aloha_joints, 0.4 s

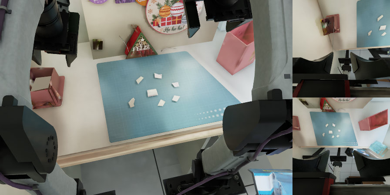R joints -10 84 111 -88 -6 -9, 270 -209 313, 48 1 -88, 1 -100 -1, 87. L joints -10 92 104 -83 -8 3, 303 146 252, 34 9 -94, -17 -97 -15, 61. Camera -120 28 706, 52 -13 -85, -21 -98 2
[-0.171, 1.614, 1.822, -1.453, -0.144, 0.055, 0.70, -0.183, 1.475, 1.933, -1.537, -0.097, -0.159, 1.00]

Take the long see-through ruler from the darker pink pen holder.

[-0.153, 1.670, 1.769, -1.403, -0.237, 0.212, 0.59, -0.183, 1.475, 1.933, -1.537, -0.097, -0.159, 1.00]
